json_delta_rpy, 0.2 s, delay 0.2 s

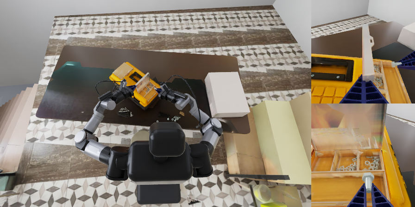R 564 -6 235, 61 69 -38, 75 -66 0, 9. L 558 158 313, 69 -67 -25, -66 -74 14, 2. Camera -43 35 1336, 40 -2 -92, -3 -100 1

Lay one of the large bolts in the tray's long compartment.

{"right": {"position": {"x": 5.1, "y": 6.5, "z": -7.9}, "grip": 0.00}, "left": {"grip": 0.00}}
